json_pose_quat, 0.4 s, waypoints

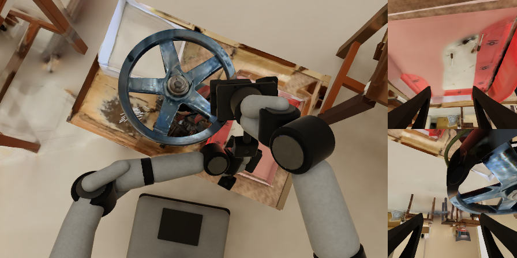R 520 -77 474, 55 14 -83, -24 97 1, 74. L 444 -153 92, 37 -11 -92, 30 95 1, 54. Camera 328 -24 1103, 14 3 -99, 18 -98 0
{"right": {"position": [0.520, -0.077, 0.474], "rotation": [0.293, -0.115, 0.948, 0.041], "gripper": 0.074}, "left": {"position": [0.444, -0.153, 0.092], "rotation": [0.194, 0.151, 0.969, -0.025], "gripper": 0.054}}

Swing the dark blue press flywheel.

{"done": true}
